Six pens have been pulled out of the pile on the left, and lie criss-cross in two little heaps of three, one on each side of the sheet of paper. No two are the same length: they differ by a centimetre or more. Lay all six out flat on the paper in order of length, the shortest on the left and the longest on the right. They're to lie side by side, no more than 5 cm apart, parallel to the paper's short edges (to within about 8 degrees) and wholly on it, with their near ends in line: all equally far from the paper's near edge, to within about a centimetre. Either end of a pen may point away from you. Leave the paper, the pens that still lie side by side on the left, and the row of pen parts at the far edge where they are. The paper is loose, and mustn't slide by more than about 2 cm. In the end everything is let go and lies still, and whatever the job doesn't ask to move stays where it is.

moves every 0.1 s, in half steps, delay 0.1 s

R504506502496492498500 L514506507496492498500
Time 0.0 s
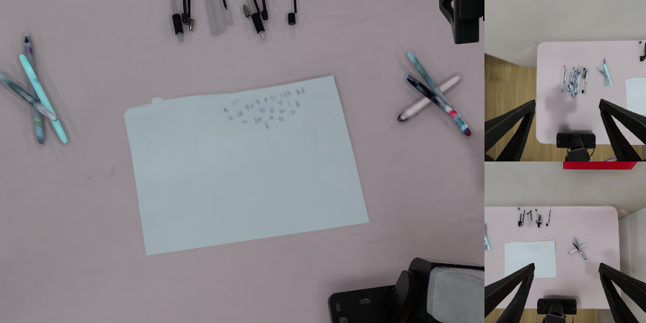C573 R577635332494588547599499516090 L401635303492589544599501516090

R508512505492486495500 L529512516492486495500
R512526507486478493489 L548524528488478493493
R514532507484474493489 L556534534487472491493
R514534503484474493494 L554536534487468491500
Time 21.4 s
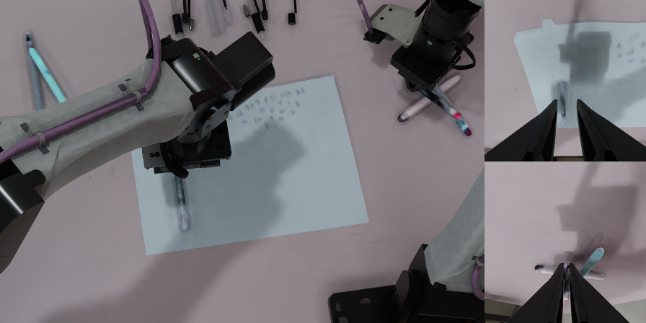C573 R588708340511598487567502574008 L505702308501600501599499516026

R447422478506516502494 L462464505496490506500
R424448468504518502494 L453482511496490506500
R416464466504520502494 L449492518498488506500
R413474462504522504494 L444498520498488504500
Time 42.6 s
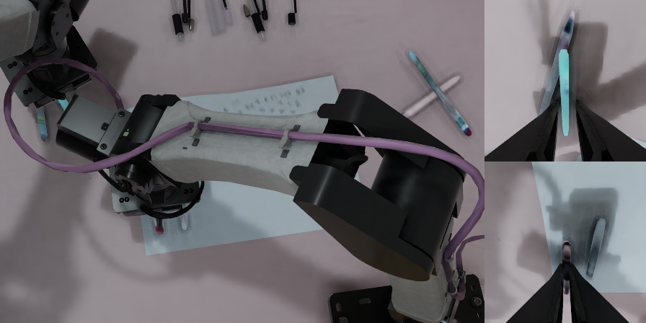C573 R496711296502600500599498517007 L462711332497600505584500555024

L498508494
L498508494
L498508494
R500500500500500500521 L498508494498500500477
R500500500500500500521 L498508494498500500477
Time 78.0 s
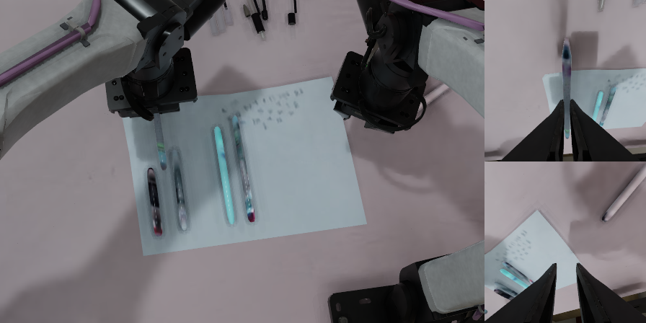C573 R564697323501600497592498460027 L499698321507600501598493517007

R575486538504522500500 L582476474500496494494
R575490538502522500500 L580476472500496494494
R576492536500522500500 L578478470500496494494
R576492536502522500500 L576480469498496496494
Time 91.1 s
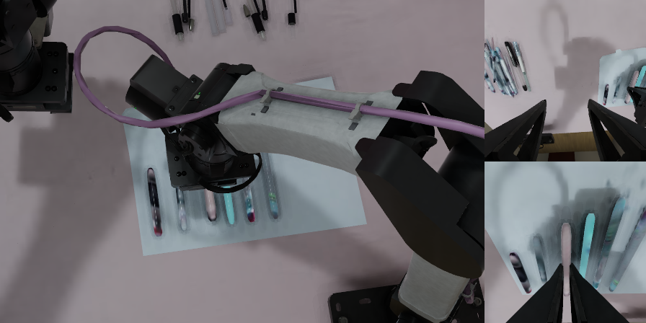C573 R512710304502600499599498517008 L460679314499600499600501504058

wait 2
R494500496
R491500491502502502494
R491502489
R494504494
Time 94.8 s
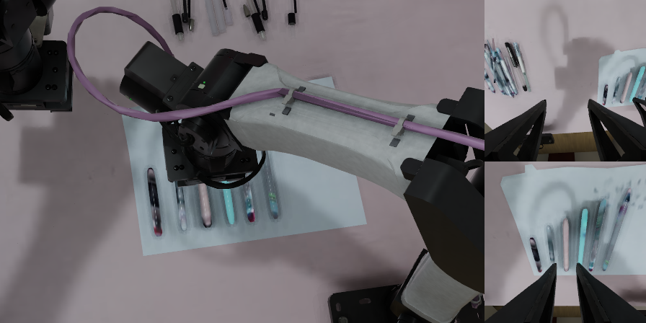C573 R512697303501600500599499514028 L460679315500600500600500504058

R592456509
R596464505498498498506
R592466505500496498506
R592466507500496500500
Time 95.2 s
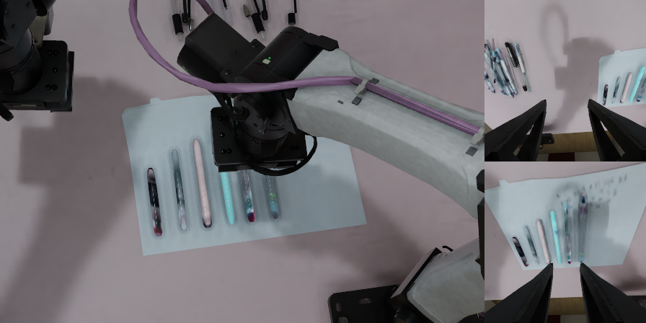C573 R526691305501600499600499509038 L460679315500600500600500504058

R566472503
R566474503500494500507
R572476503500494500507
R588472506
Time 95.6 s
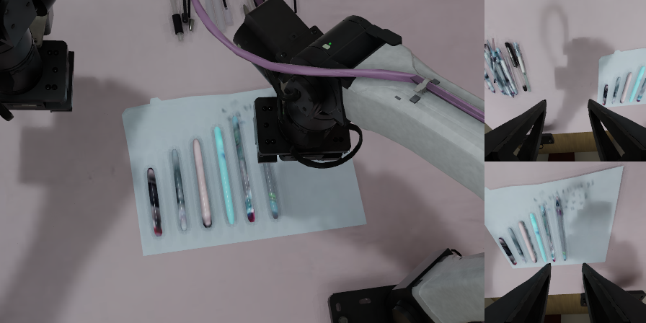C573 R537688307501600499600499507045 L460679315500600500600500504058

R568474503
R564474501502492500506
R570476501500492498506
R586474504
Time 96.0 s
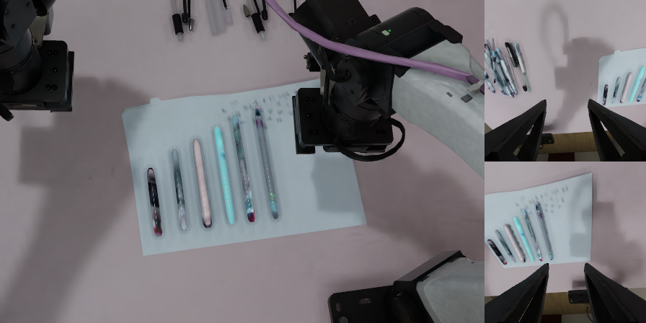C573 R548686309501600499600499505051 L460679315500600500600500504058

R566476503500494498500
R558476498500490498506
R552478498500490498506
R554476500502492500500
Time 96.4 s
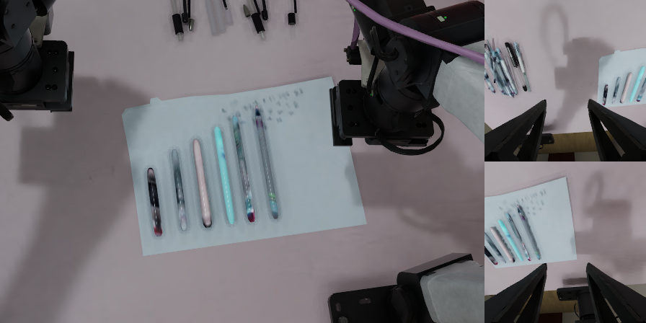C573 R560684311501600497600499503058 L460679315500600500600500504058

R548476501504492500500
R538476503504492500500
R530478502504492500500
R526478504504492500500
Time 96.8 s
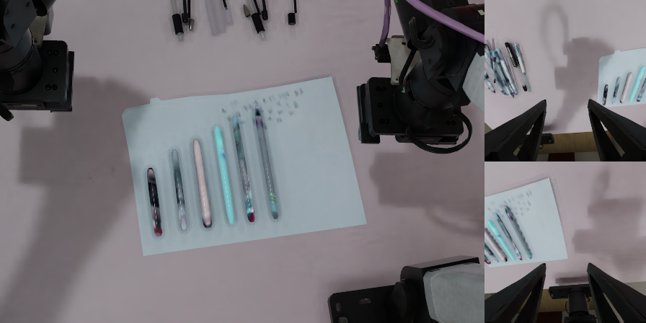C573 R567683311501600497600499503058 L460679315500600500600500504058

R522476504504494500500
R520476505506494500500
R520474507506496500500
R520476507506496500500
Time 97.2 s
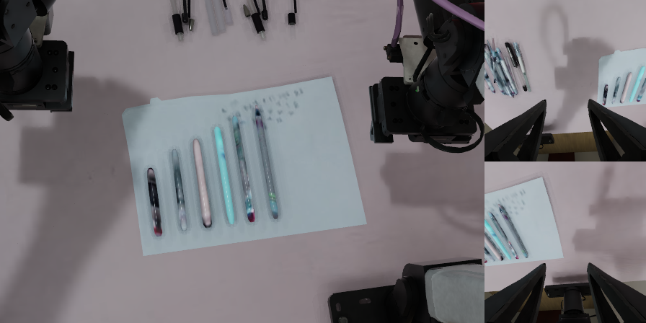C573 R570683311501600496600499503058 L460679315500600500600500504058

R514476507506496500500
R508478505506496500500
R504480502506496500500
R504480504506496500500
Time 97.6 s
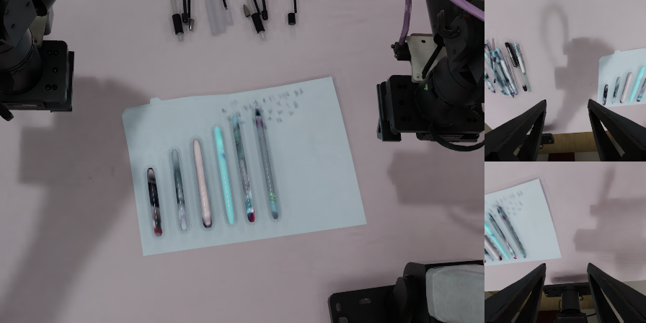C573 R571682312501600496600500503058 L460679315500600500600500504058

R504480504506496500500
R504480504506496500500
R502480504506498500500
R502480504506498500500
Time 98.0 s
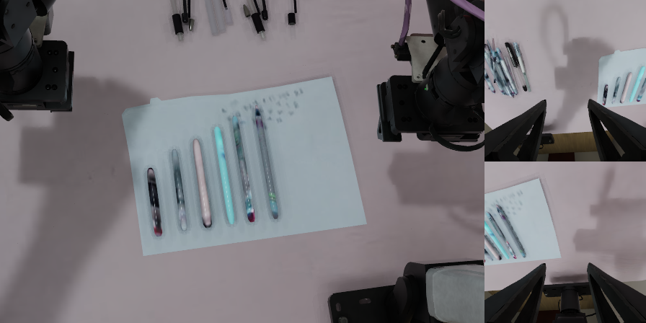C573 R572682312501600496600500504058 L460679315500600500600500504058

R502480504506498500500
R502480504506498500500
R502480504506498500500
R502480504506498500500
R502482504
R502488500
R502496498
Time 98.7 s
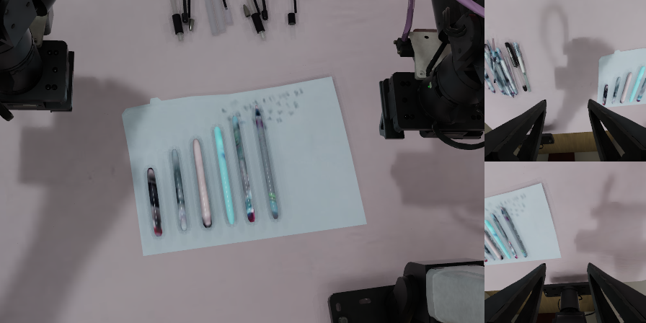C573 R572680312500600499600500504058 L460679315500600500600500504058

hold
hold
hold
hold
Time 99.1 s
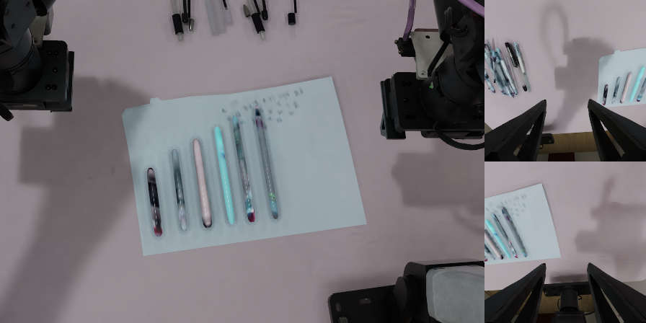C573 R572680312500600499600500504058 L460679315500600500600500504058

hold
hold
hold
hold
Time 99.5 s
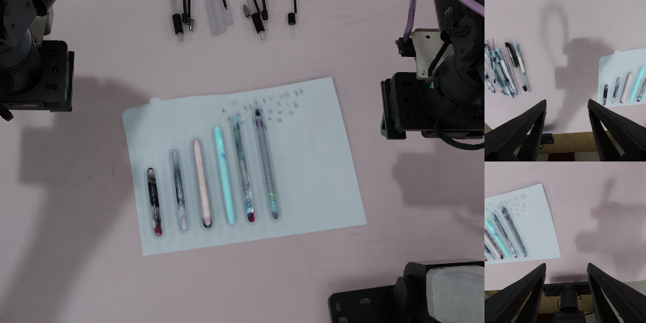C573 R572680312500600499600500505058 L460679315500600500600500504058

hold
hold
hold
hold
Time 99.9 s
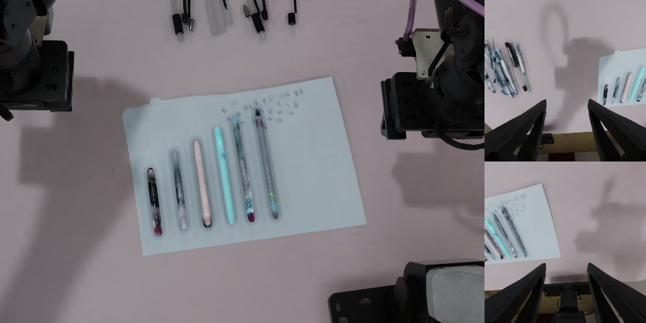C573 R572680312500600499600500505058 L460679315500600500600500504058

hold
hold
hold
hold
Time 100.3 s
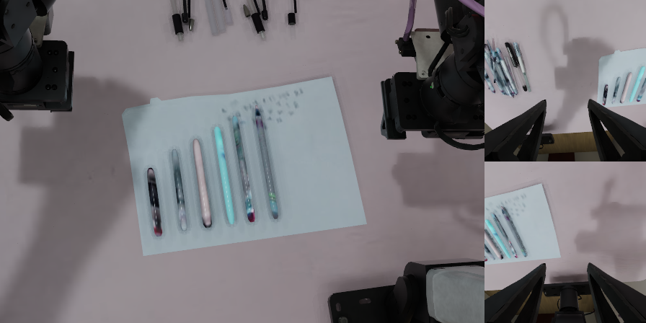C573 R572680312500600499600500505058 L460679315500600500600500504058

done
